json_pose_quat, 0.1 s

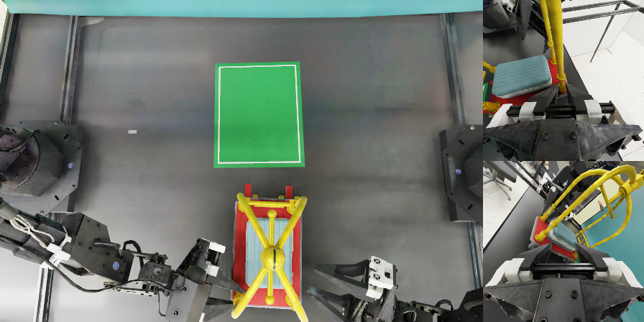R -201 -102 110, 31 94 -11, 66 -14 74, 50. L -234 32 82, -24 -83 -50, -96 28 1, 15. Camera -134 3 680, 23 5 -97, 2 -100 -4
{"right": {"position": [-0.201, -0.102, 0.110], "rotation": [0.138, -0.375, -0.642, -0.654], "gripper": 0.050}, "left": {"position": [-0.234, 0.032, 0.082], "rotation": [0.401, 0.523, -0.691, 0.298], "gripper": 0.015}}

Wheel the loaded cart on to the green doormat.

{"right": {"position": [-0.216, -0.103, 0.107], "rotation": [0.176, -0.453, -0.605, -0.631], "gripper": 0.049}, "left": {"rotation": [0.401, 0.522, -0.691, 0.298], "gripper": 0.000}}
